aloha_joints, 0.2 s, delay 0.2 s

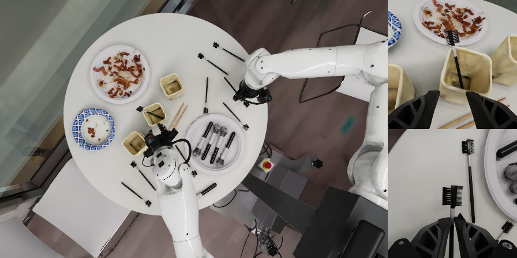R joints 5 -21 -28 -96 -14 -40 53, 373 -289 82, -2 22 -97, 41 89 19, 2. L joints 23 -66 -11 -72 -100 35 31, 619 -8 134, 57 -33 -75, -36 -92 13, 29. Camera 457 -30 1112, 3 -5 -100, -87 -49 0
[0.400, -1.152, -0.198, -1.261, -1.749, 0.611, 0.536, 0.41, 0.088, -0.362, -0.492, -1.669, -0.237, -0.703, 0.924, 0.03]

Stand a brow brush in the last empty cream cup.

[0.396, -1.063, -0.206, -1.343, -1.800, 0.680, 0.575, 0.42, 0.103, -0.385, -0.461, -1.513, 0.046, -0.687, 0.932, 0.00]
